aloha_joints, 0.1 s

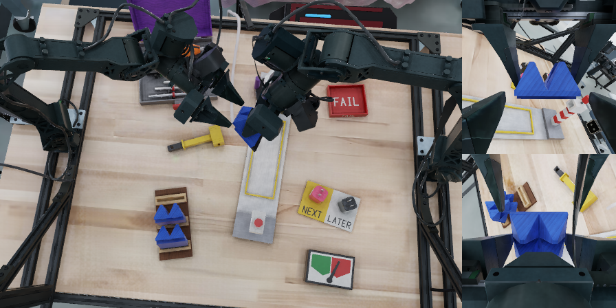R joints -12 106 96 -51 -28 -159, 16 4 208, -36 53 -77, 79 -26 -55, 64. L joints 23 86 50 10 50 -15, 35 45 215, -47 -84 -28, -79 26 56, 79. Camera -258 27 964, 26 2 -97, 8 -100 0
[0.410, 1.494, 0.869, 0.168, 0.869, -0.263, 0.99, -0.212, 1.847, 1.683, -0.882, -0.482, -2.782, 0.80]

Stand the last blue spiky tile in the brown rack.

[0.399, 1.507, 0.872, 0.186, 0.857, -0.272, 0.99, -0.212, 1.847, 1.683, -0.882, -0.482, -2.782, 0.66]
